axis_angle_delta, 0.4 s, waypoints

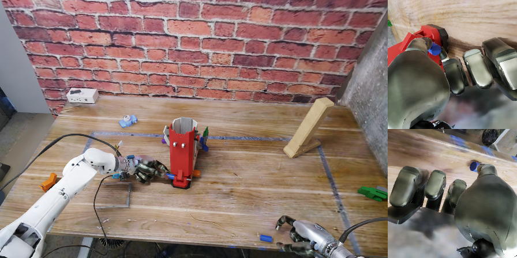R 347 -283 39, 8 63 -77, -99 12 0, 38, tips -2 -137 247, -1 -185 249, 12 -136 156, 36 -137 150, 50 -146 133. L 548 110 41, -40 -86 -32, 65 -2 -76, 15, tips -38 158 225, -38 185 224, -16 150 130, 6 152 125, 21 163 111. Camera 35 -25 880, 68 4 -74, 7 -100 0

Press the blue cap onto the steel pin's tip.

right position: 0.1 1.6 -1.6; rotation: -0.58 -0.70 0.42 0.7; gripper: 3.7; middle: 0.0 0.0 0.0; ring: 0.0 0.0 0.0
left rotation: -0.77 0.00 -0.64 0.1; gripper: 0.0; thumb: 0.0 0.0 0.0; index: 0.0 0.0 0.0; middle: 0.0 0.0 0.0; ring: 0.0 0.0 0.0
